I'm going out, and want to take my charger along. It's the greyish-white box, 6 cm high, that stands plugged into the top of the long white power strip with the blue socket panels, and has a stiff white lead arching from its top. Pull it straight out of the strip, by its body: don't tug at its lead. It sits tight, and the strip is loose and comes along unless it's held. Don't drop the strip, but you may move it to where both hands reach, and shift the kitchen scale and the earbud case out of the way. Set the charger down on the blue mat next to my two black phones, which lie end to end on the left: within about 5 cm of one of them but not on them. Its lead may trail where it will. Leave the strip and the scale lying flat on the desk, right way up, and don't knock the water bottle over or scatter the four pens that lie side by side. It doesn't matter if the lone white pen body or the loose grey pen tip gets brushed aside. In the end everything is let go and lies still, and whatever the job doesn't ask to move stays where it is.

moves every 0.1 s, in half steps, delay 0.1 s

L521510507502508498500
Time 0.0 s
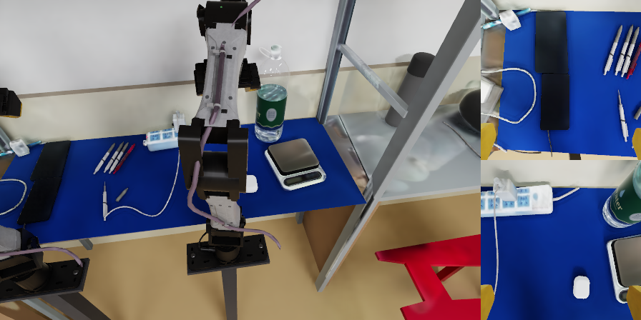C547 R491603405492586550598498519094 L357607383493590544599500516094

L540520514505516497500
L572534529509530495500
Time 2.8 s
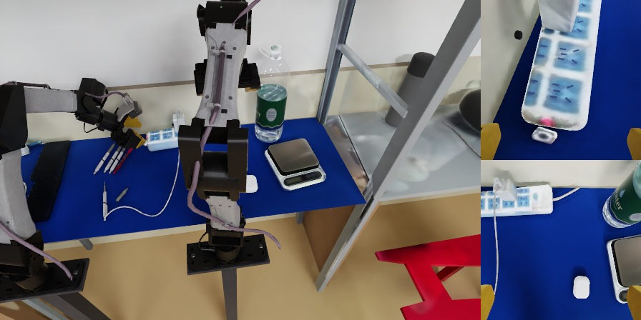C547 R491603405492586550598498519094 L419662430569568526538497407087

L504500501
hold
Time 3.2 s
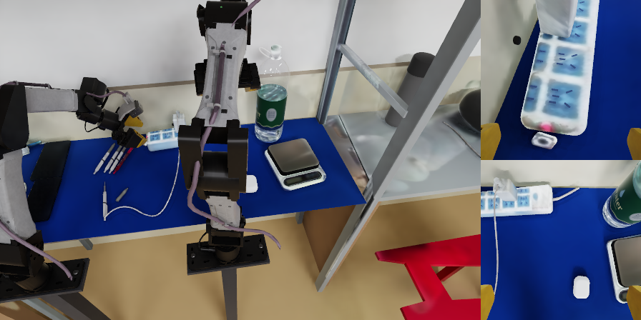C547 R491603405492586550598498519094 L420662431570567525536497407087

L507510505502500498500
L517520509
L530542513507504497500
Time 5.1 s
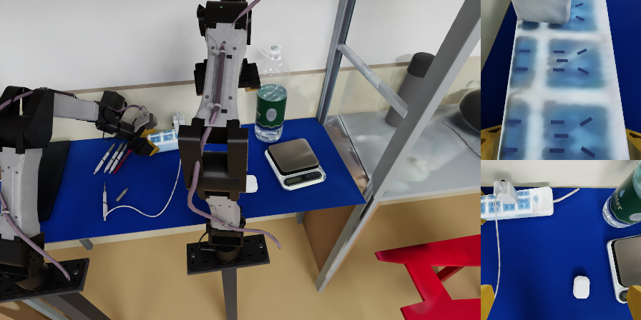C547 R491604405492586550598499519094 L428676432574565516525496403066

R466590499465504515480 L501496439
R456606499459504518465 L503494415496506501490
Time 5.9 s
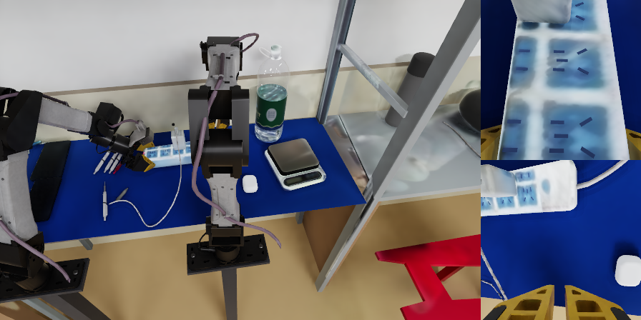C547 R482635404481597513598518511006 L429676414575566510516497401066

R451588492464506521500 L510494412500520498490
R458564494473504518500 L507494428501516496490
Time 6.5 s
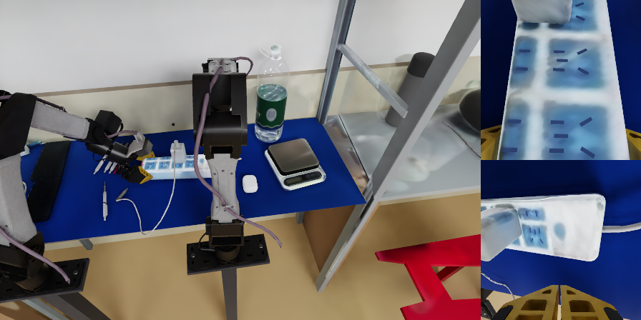C547 R475652404470595491595530501000 L431676402575566502505497400066

R484508496495500505500 L501494470
R486508496495500505500 L500494472
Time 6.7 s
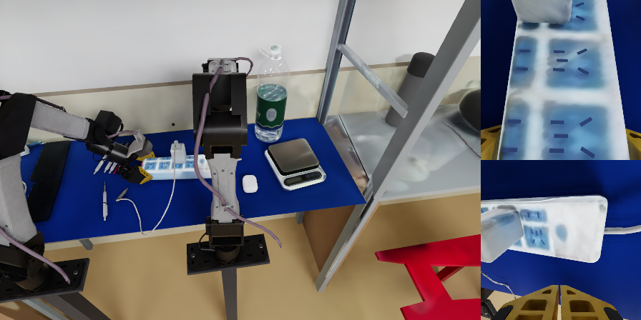C547 R475652404469595491595531501000 L431676401575566501504497400066

R486508496495500505500 L500494472
R488508496 L501494480
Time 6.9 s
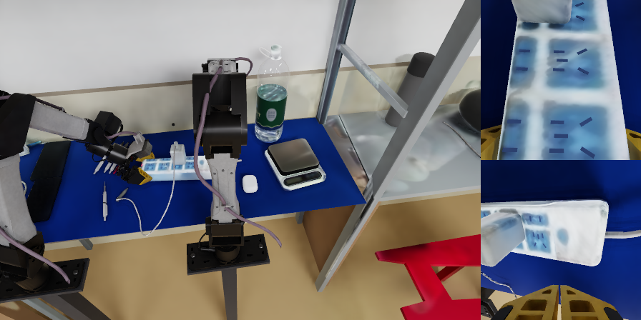C547 R474652404469595491595532501000 L431676400575566501504497400066

R492506497 L502494490
R496502499 L501494496
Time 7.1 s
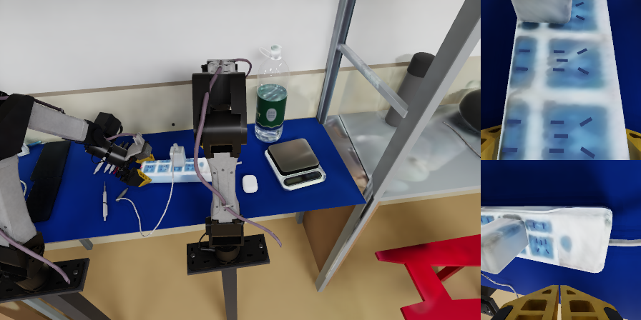C547 R473653403468594490595532500000 L431676398575566500503496400066

L502494500
L502494500
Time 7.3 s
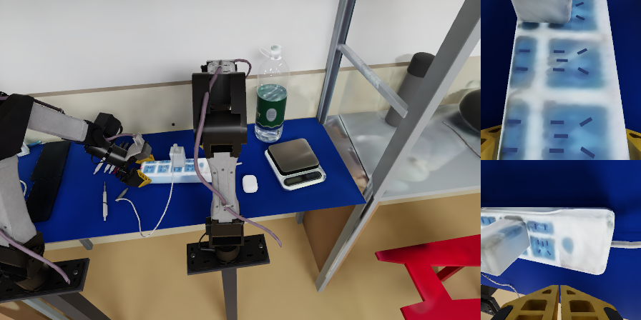C547 R473653403467594489594533500000 L431676398575566500503496400066

L502494500
L502494500
L502494502
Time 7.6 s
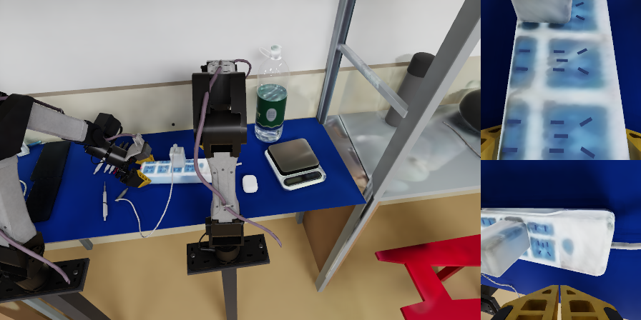C547 R473653403467594489594533500000 L431676397575566499503496400066

L502494502
L502494502
L502496502
L501496504
L502496502
R494508499 L502496502500500498519
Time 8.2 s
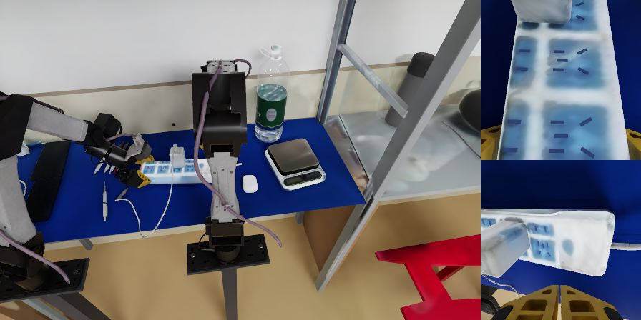C547 R473653403467594489594533500000 L431676397575566499503496400066

R486514496 L502496502500500498519
R476528488 L503478505501500494516
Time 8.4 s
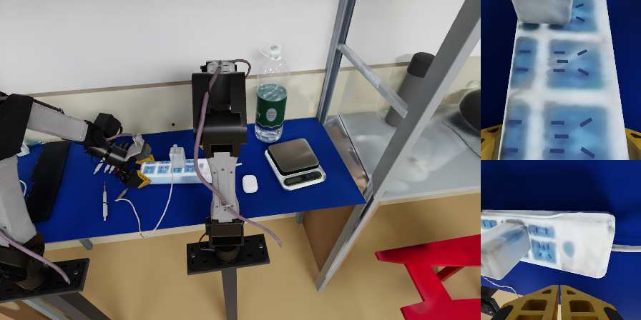C547 R473653404467594490594533500000 L431676397575566499503496400068

R470534483498504500500 L503472507499500494500
R468540483 L518456515500502488500
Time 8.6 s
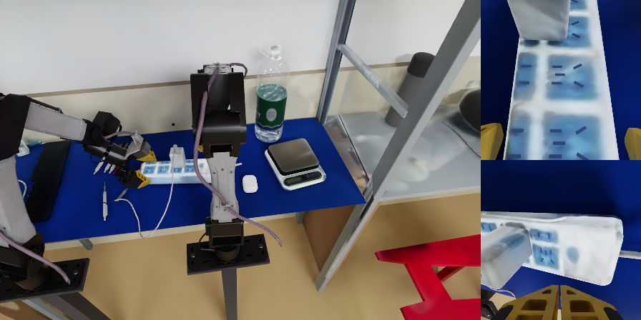C547 R470657403467594490594533501000 L432673396578563498502495400084

R468542483498508500500 L534440528503502482500
R474538484498508500500 L563442538506504477500
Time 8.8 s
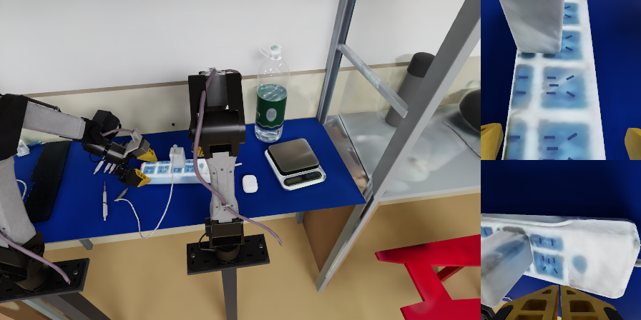C547 R467661403467594490594533501000 L433669396580559497500494400084

R482534485498508500500 L581450537504504474500
R489524490498506500500 L580476531499504478490
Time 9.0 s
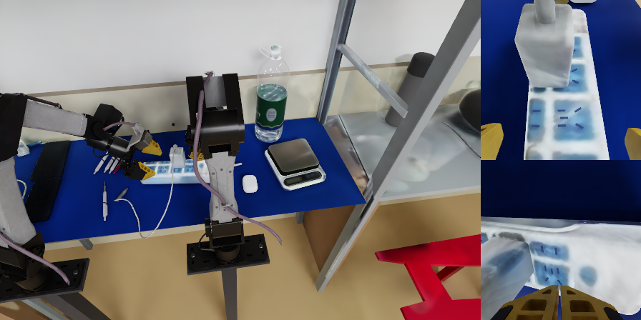C547 R465665402468594491595533500000 L439663399585553497498499400084

R495518493 L570502521490500484490
R499514496 L550526516485498492492
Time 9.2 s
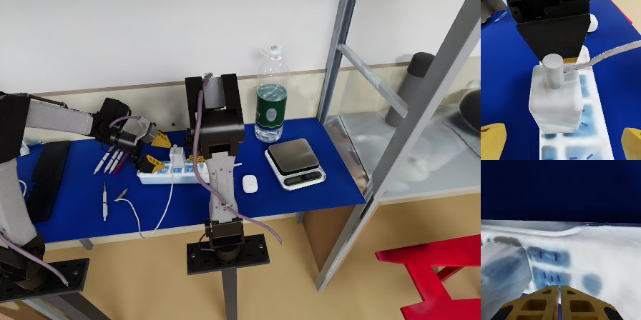C547 R464666401467594491595533499000 L446658401589546497495504400077

R501512494 L536538514484496498500
R501510494 L522540516488494500500
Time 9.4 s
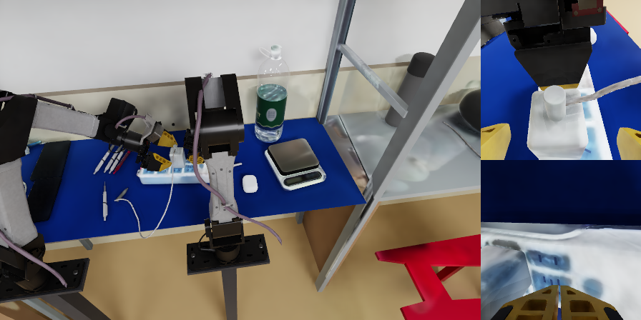C547 R464667401467594491595533498000 L451658401591542495494502400072

R501506494 L514538516490494502500
R501504496 L506540513489494506500
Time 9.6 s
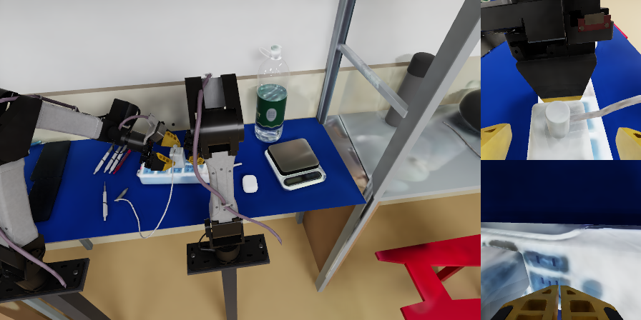C547 R464668401467594491595532498000 L453657401592540495494502400071

R501502496 L502542512491494507500
R501502496 L500542514495496507500
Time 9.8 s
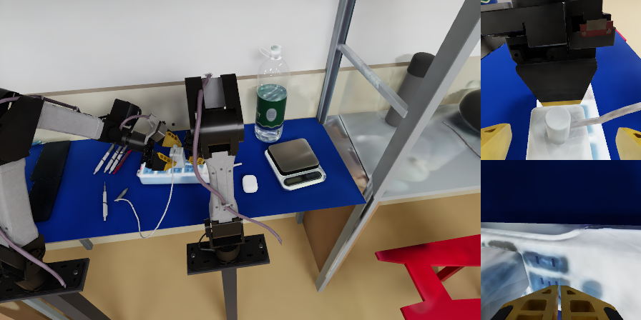C547 R464668401467594491595532498000 L454657401592539494494500400071

R501502496 L498542514495496507500
L498542514495496507500
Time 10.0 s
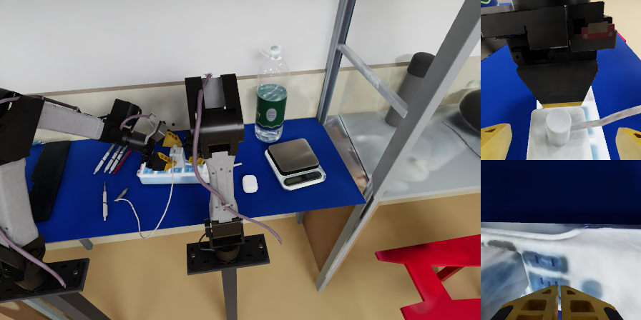C547 R464668401468594491595532498000 L454657401592539494494500400071

L498540514496496510500
L498532514499496508500
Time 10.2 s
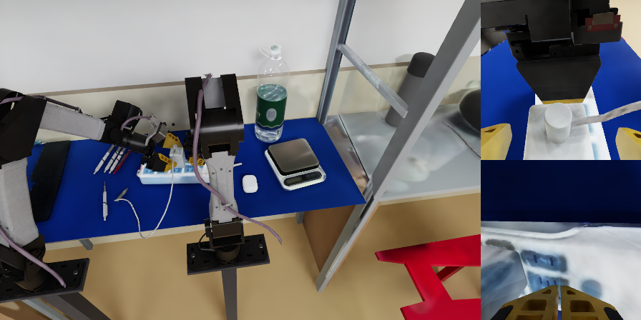C547 R464668401468594490595532498000 L454659401592539494494498400071

L498516516501496506500
L498506512
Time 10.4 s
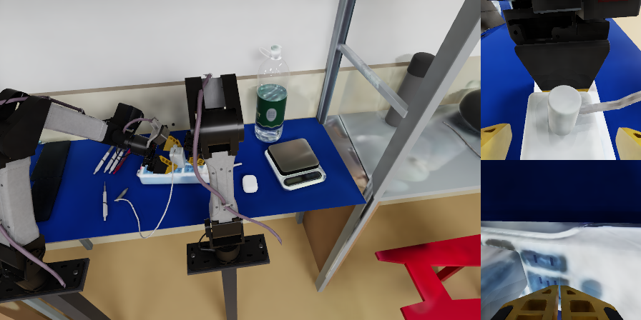C547 R464668401468594490595532498000 L454662401591541493495496400071

L499502508
L497504504
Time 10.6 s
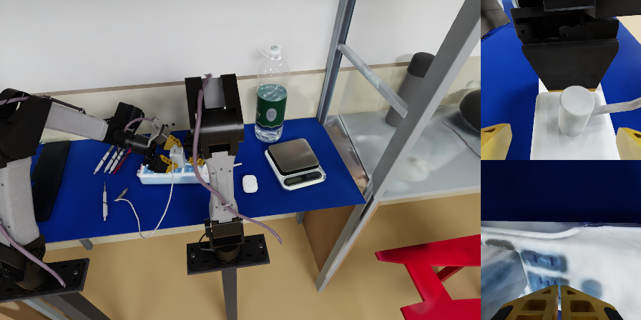C547 R464668401467594490595532497000 L454662402591542494495497400071

hold
hold
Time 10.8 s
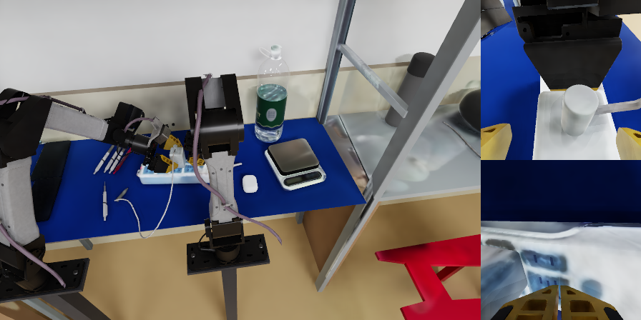C547 R464668401467594490595532497000 L454662402591542495496497400071

hold
hold
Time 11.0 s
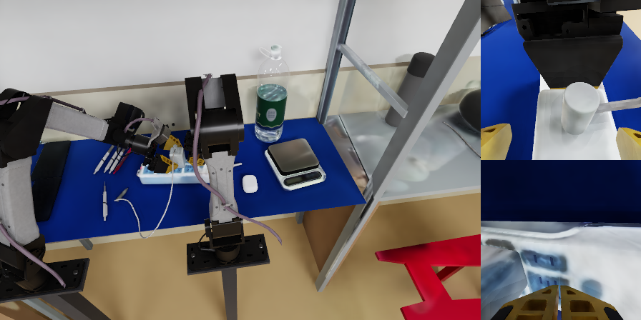C547 R464668401467594490595532497000 L454663402590542495496497400071

hold
R502514498 L498498498500500498479
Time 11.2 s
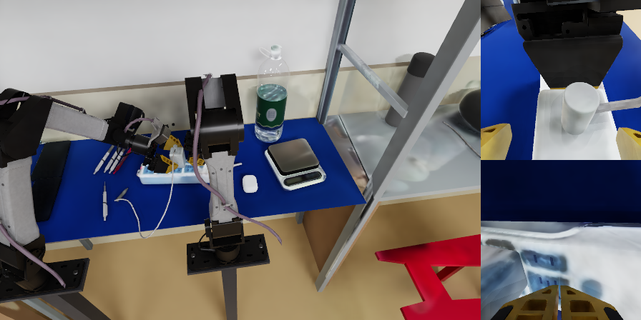C547 R464668401467594490595532497000 L454663402590542495496497400071

R505526497 L499498494500500498479
R507530493 L499500492500500500460
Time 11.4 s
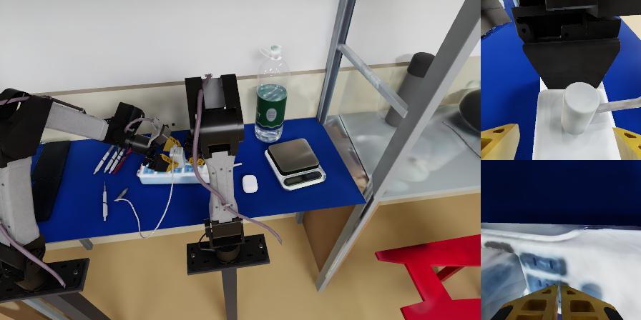C547 R464669401467594491594533498000 L454663402590542495496497400056

R512532490 L499500492500500500460
R515530484494502497500 L499494496500498500465
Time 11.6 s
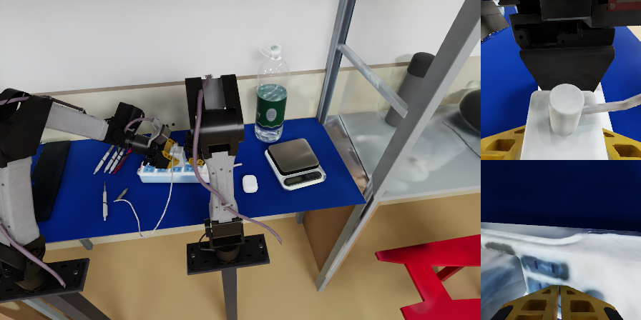C547 R463670402465594493594535498000 L454662402591542494495497400036

R515530484493500495500 L501488496500498500465
R515530484491500493500 L503480496500498500465
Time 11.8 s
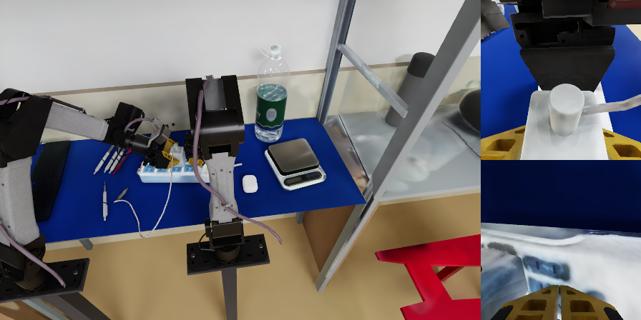C547 R463670402464593494593536498000 L454662402591542494495497400036

R517530484491500493500 L503474496
R517530484491500493500 L504466499
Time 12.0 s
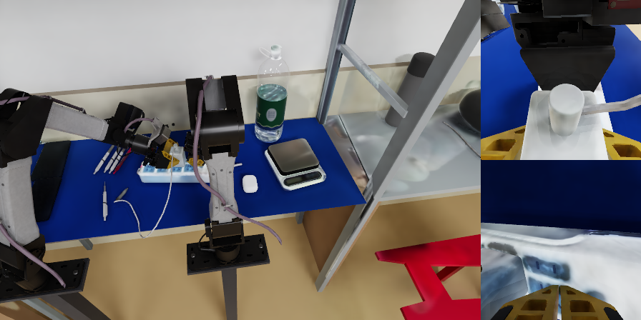C547 R463670402464593494593536498000 L454662402591542494495497400036

R517530484491500491500 L504458499
R517530484491500491500 L504448499
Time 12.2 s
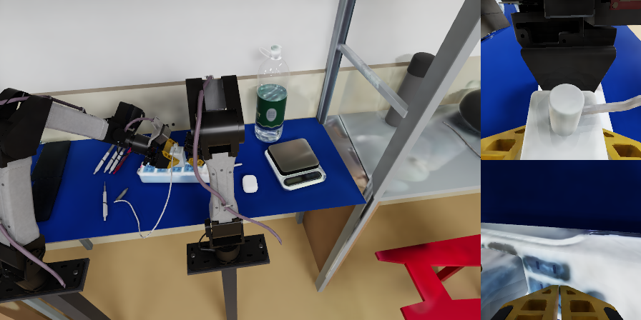C547 R463670402464593494593536498000 L454662402590542494495497400036

R517530484491500491500 L502438498
R517530482491500491500 L503428496
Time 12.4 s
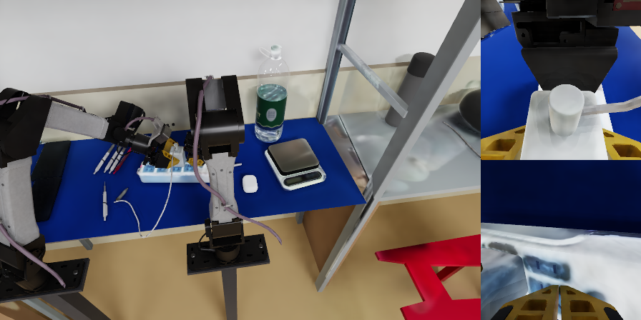C547 R463670402463593495593537498000 L454662403590544494496496400036

R519530483491500491500 L503420494505500493490
R519530483492500489500 L505414495505502491490
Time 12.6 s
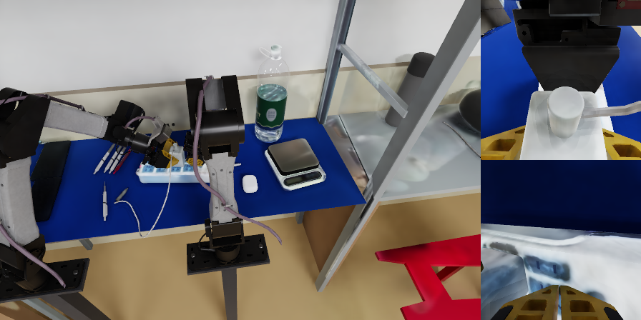C547 R462669402462592494592538498000 L453662402589546495497494400036

R516518488492500489500 L505402495506502489490
R513506492492500487500 L505392495508502487490
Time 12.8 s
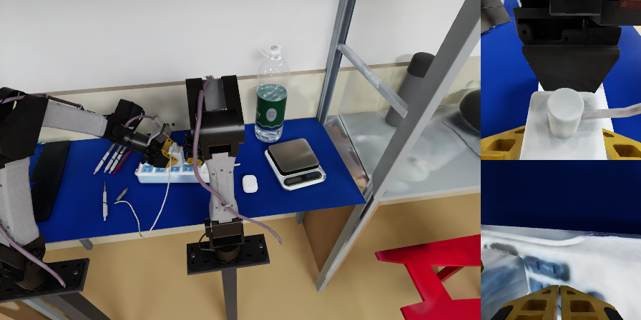C547 R462669402461592494592539498000 L453662402588547495497493400036

R515508492492500485500 L507394495511504483490
R518510499494500485500 L510398500513504482490
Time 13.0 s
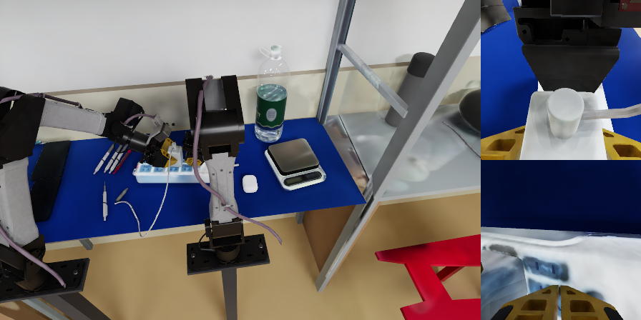C547 R461669401460591493592540498000 L452661402587550494498491400036

R520512503496500485500 L514400502513506480490
R520512503498500486500 L514400502513506480490
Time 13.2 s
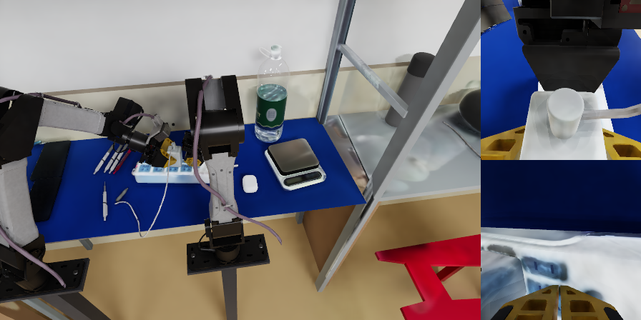C547 R461669401460592493592540498000 L452661401586550494499491400036

R520512503498500486500 L514400502514506478490
R520514501498500486500 L514402500516506478490
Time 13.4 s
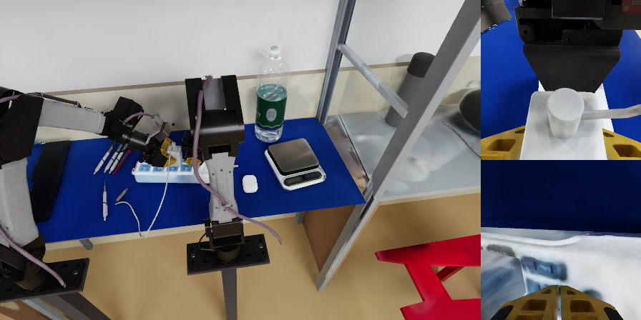C547 R461668401461592492592539497000 L452661402586550494499490400036

R520514501498500486500 L514404498514506478490
R518516499498500488500 L512412498513506480490
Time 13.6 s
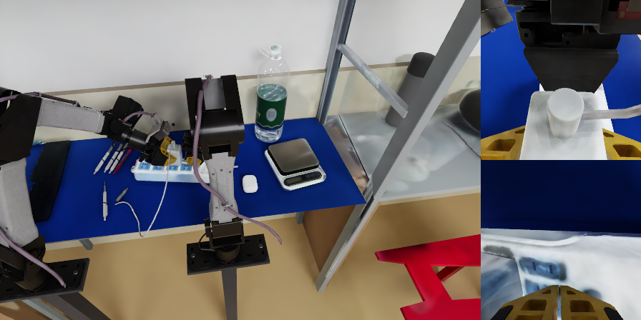C547 R461668401461592492592539497000 L452660402586550495499491400036

R519518497496500487500 L515418494512510478490
R519520495496500487500 L515424492512510478490
